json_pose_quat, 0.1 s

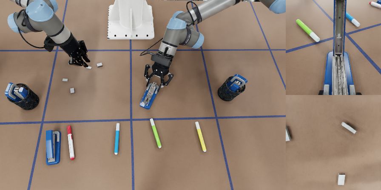R 321 -224 51, 8 33 -94, -97 23 0, 28. L 446 100 17, 63 -32 -71, -46 -89 -1, 57. Camera 852 -10 807, -42 6 -91, 5 100 5
{"right": {"position": [0.321, -0.224, 0.051], "rotation": [0.136, -0.610, 0.773, 0.106], "gripper": 0.028}, "left": {"position": [0.446, 0.100, 0.017], "rotation": [0.088, 0.898, -0.221, 0.370], "gripper": 0.057}}

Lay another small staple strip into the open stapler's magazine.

{"right": {"position": [0.313, -0.233, 0.050], "rotation": [0.139, -0.593, 0.786, 0.104]}, "left": {"position": [0.446, 0.100, 0.016], "gripper": 0.017}}
